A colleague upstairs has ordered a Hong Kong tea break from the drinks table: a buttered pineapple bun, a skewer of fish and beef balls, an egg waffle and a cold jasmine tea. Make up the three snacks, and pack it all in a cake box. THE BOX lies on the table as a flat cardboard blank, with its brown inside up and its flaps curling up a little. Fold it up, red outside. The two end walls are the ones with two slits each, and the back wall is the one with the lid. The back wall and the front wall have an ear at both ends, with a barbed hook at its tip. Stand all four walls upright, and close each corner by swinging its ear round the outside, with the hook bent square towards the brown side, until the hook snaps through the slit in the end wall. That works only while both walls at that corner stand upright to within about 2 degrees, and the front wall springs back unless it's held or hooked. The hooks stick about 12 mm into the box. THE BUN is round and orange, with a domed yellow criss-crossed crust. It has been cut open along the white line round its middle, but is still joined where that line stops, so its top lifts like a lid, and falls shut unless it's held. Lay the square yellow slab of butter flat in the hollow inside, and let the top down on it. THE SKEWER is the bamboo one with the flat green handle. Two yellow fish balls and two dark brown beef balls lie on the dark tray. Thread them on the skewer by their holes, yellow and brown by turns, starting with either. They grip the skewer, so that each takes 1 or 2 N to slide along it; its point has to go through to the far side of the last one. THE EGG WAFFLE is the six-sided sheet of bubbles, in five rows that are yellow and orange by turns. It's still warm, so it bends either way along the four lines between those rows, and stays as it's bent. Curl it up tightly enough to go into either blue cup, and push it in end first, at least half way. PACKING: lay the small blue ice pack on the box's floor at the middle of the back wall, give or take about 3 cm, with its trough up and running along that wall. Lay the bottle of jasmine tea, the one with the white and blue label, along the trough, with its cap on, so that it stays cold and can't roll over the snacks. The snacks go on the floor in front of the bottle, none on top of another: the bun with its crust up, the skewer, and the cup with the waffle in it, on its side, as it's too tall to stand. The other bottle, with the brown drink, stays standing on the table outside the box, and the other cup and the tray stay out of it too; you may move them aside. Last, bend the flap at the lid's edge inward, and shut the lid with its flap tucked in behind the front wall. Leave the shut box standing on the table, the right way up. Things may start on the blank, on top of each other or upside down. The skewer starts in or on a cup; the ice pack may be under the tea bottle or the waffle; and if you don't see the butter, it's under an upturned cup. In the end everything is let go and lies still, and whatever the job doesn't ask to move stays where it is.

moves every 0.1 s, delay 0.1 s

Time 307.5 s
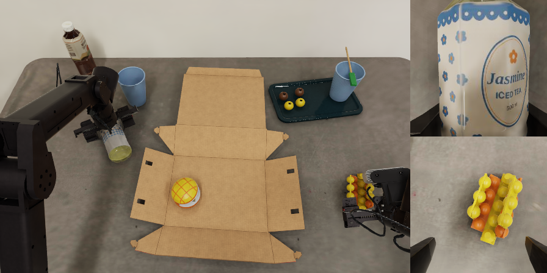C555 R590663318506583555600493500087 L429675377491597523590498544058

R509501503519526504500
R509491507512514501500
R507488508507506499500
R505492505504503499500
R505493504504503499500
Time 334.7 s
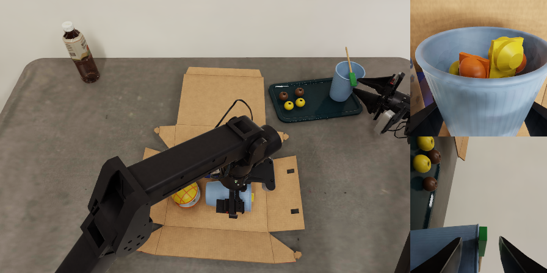C555 R603650401426504567496400503036 L509671329487599498493498400069

R494499508 L502502501
R494499505500500500464 L502501501
R495499503500500500464 L503501501
R498499501500500500478 L503501501
R500500501499500500493 L502501501
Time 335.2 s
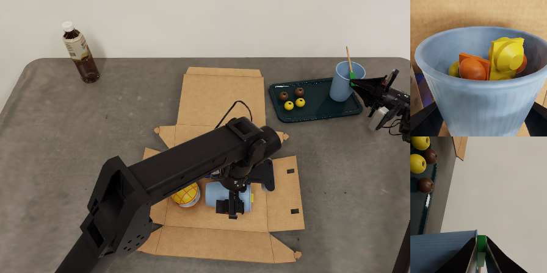C555 R601650404426504567496400502008 L509671329488599499493498400069

R499500501500500500493 L502501501
R499500500500500500493 L502501501
L502501501
hold
hold
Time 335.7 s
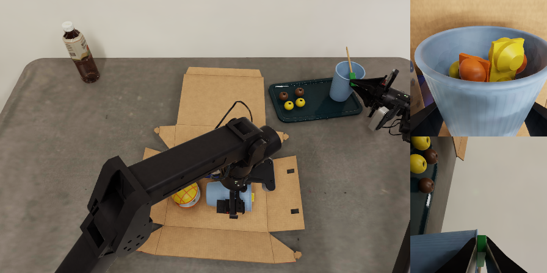C555 R601650404426505567496400503008 L510672329488599499493498400069

hold
R499492500 L500500500500500500514
R499485500 L500500500500499500511
R498470500 L500500500500499500507
R498458501
